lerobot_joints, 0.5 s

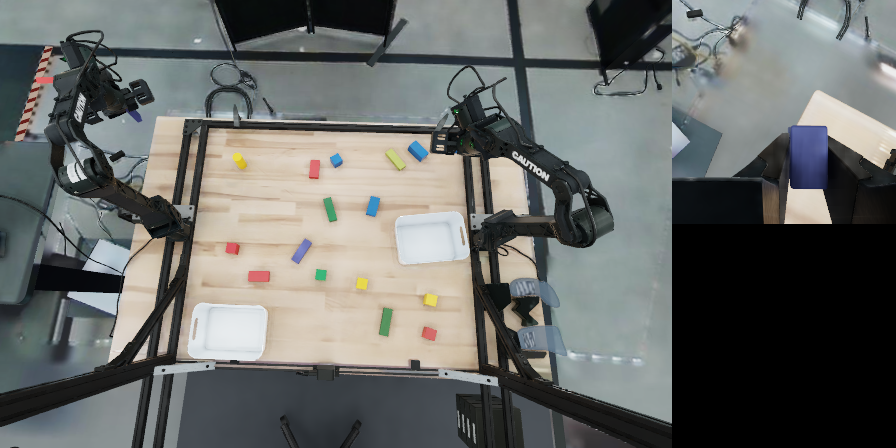R joints -63 74 48 -43 12 29, 260 -363 105, 40 -3 -91, 6 100 0, 30. L joints 114 90 68 -44 -2 -3, 338 608 140, 37 20 -91, 46 -89 -1, 15. Camera -213 -27 965, 26 1 -97, 3 -100 -1
{"right_j1.pos": -62.5, "right_j2.pos": 74.1, "right_j3.pos": 47.6, "right_j4.pos": -43.4, "right_j5.pos": 12.4, "right_j6.pos": 28.9, "right_grip.pos": 38, "left_j1.pos": 113.6, "left_j2.pos": 90.3, "left_j3.pos": 68.5, "left_j4.pos": -43.7, "left_j5.pos": -2.2, "left_j6.pos": -3.3, "left_grip.pos": 19}

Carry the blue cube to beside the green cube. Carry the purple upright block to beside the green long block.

{"right_j1.pos": -45.6, "right_j2.pos": 80.1, "right_j3.pos": 52.2, "right_j4.pos": -40.6, "right_j5.pos": 9.6, "right_j6.pos": 22.1, "right_grip.pos": 0, "left_j1.pos": 91.0, "left_j2.pos": 85.7, "left_j3.pos": 64.1, "left_j4.pos": -43.8, "left_j5.pos": 1.1, "left_j6.pos": 3.6, "left_grip.pos": 0}
